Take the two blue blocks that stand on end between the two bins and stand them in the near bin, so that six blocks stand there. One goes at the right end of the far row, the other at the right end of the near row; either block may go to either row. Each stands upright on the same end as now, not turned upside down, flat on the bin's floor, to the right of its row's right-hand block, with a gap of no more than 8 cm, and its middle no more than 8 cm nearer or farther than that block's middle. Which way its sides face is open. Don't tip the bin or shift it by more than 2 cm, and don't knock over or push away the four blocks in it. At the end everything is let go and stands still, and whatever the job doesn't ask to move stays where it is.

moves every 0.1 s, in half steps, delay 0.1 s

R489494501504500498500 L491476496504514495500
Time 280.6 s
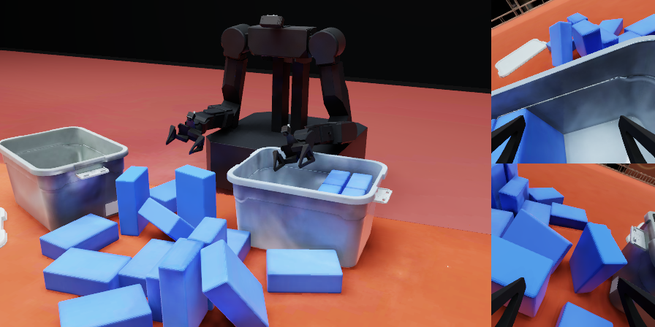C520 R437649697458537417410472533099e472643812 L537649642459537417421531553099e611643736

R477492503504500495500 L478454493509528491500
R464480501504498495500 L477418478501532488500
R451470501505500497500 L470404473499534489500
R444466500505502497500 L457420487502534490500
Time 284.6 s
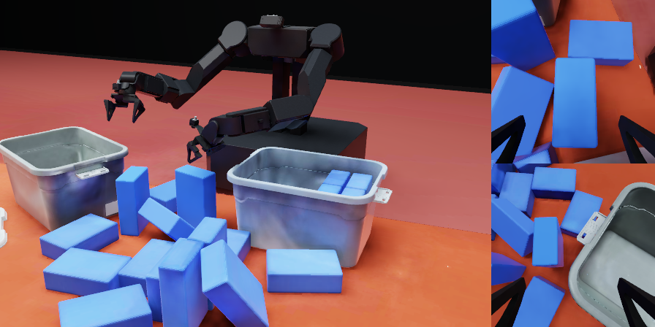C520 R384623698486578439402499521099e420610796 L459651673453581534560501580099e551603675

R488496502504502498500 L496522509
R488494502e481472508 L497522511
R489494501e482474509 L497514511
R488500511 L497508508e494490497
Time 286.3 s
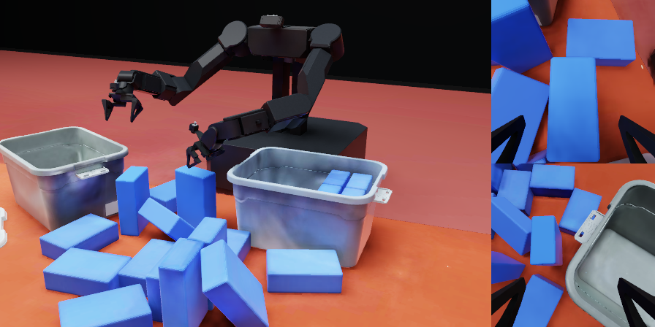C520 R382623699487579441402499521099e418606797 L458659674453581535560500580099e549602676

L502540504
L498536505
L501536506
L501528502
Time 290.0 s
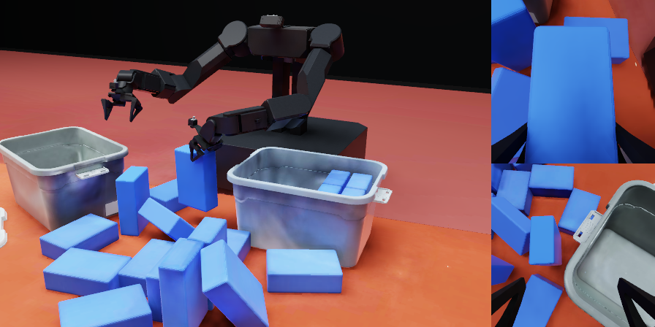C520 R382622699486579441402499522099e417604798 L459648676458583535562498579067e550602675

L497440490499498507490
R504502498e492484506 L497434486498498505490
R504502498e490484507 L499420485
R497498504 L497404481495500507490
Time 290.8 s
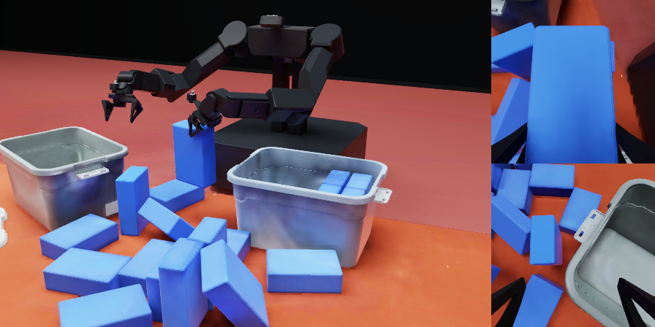C520 R382623699486580441402500522099e416602799 L459625676456582536560497580067e553595671

L502434487494498506490
L510438493498500505490e520450474
Re494488506 L518430486499496503490e530436466
Re494486506 L529416469488494499490
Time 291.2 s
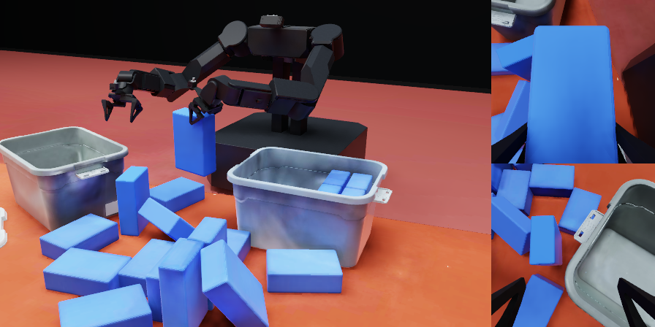C520 R382623698487579440402501522099e416602799 L460614675454582535558498581067e555588666

L518436483495498503490
L526448489497500504490
L540448481499496503490e551440473
L554436465496494505490e568422466
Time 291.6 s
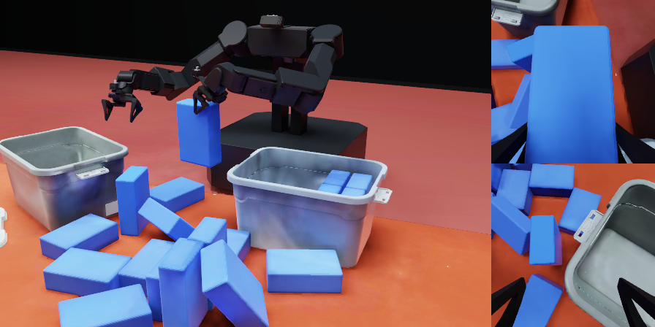C520 R382623699486580441402499522099e415600800 L464604674452580535556497583067e561580662

L545452461490496498490
R509506491 L542470473496496502490
R516510483 L551480482499496503490
R518512479498498501500 L571480472e578464486
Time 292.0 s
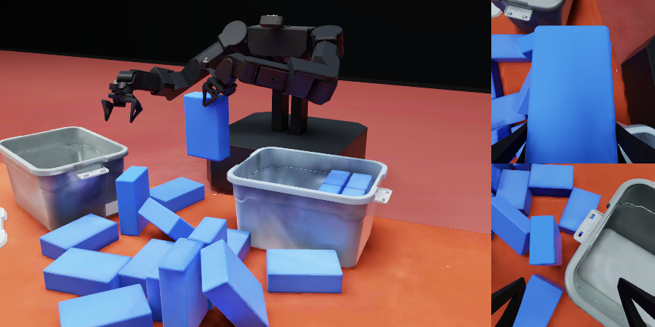C520 R382623699486580441403500523099e415601799 L473598669452582530554500584067e571571658

R517510480 L556490468e562458490
R520516478 L554492465495494498490
R520520474 L555486476
R528522467499496498500 L567486473499496503490
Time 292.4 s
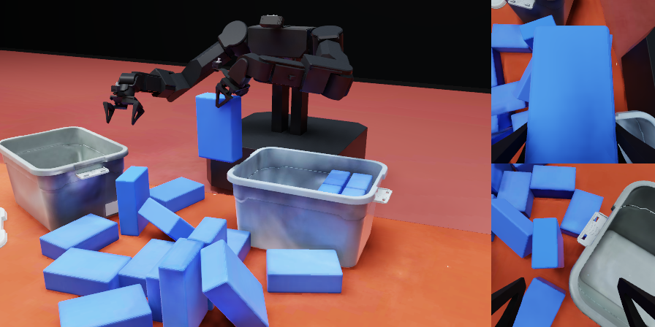C520 R385625695486579440402499522099e416602797 L484598664452583530552500585067e583567657

R522516477 L554492469500492500490
R516518478 L551492473501494502490e553476502
R517522473 L556492477e556476504
R529530464 L574492465497496499490
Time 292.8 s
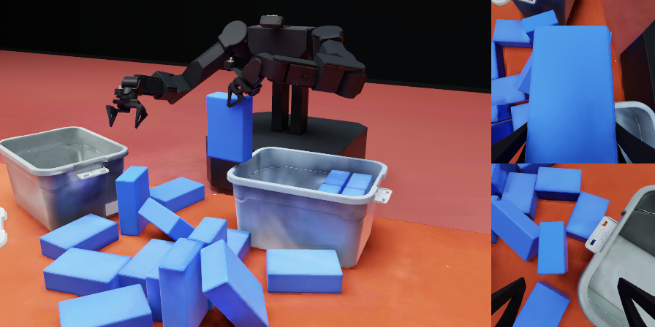C520 R389627690487578439402499520099e417604794 L495598659451582529551500586067e593566657

R519528476 L554488465498490501490
R513530482500500500500 L550486474499494503490
R509532479 L554488478499498503490
R521542475 L569488468499494503490
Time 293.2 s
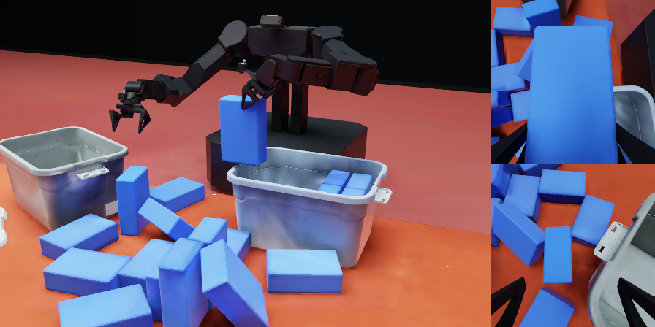C520 R392631685487577438402499520099e419607790 L506598654451583527548500588067e602563658

R517536482 L556490468501492502490
R511538487 L551490473501494502490
R507542487500500500500 L554492474500496504490e545482512
R515554485 L570492461500490504490e555482518
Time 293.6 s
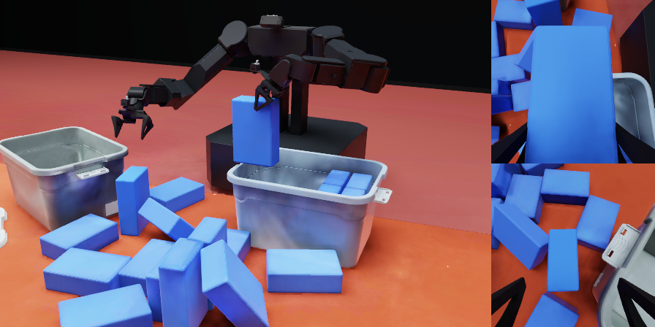C520 R395635681487576437402499520099e420609787 L515597650449582527547500588067e610562660

R513546491 L561494461499490498490
R509548495 L551496464500492500490
R505554497 L553500468499494503490
R511564499 L564506462499490503490
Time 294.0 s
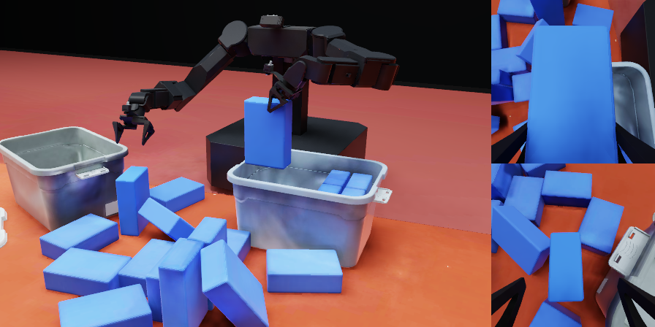C520 R396640678487575436402499520099e422610785 L526598645449582525545501589067e618561663

R513558502 L559508462500488500490
R507552505 L538524473502492499490
R503544505 L522530486
R504544507 L520532487
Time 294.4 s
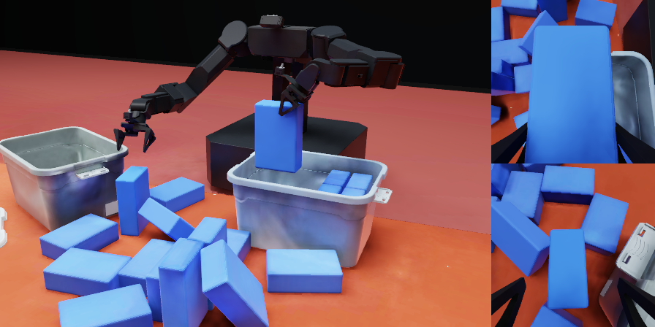C520 R397646677487576436402500520099e423612784 L534602641449583524542500591067e622561665

R506542508 L519522485501494502490
R506540508 L518512483499492503490
R506536506 L519510485499494503490
R506534506 L518510486
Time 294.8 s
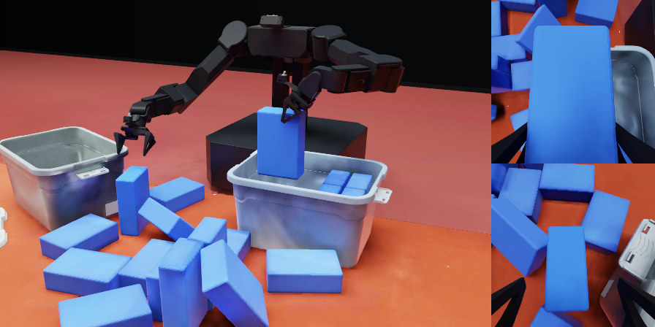C520 R397649677487576436402500520099e423612784 L536606640449583523541501591067e623564665

R506532506 L516510487
R506534508 L515510485
R506534508504498498500 L516510487
R508530507 L512504489
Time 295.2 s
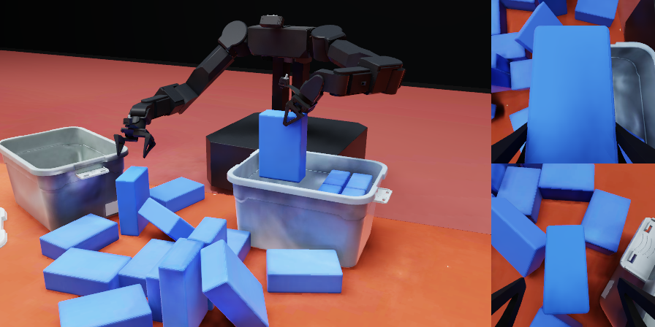C520 R397651677487575436402500519099e423613783 L537608639449583523541501591067e623565666

R505526509 L511500490
R506522506 L509496491
R506522506 L509496491
R506522506 L509496491
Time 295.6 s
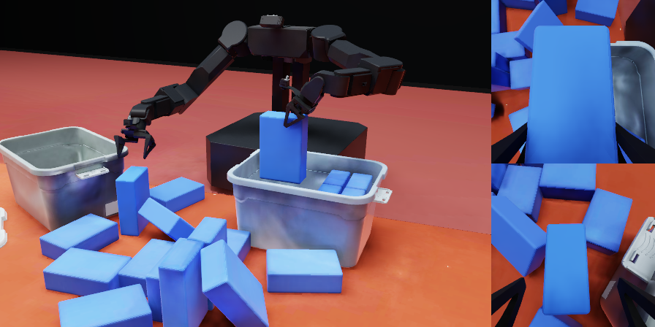C520 R397652677488576436402500519099e424613784 L537609639449583523541500591067e624565666

R506518506 L509496491
R504510503 L507500492
L504502495
hold
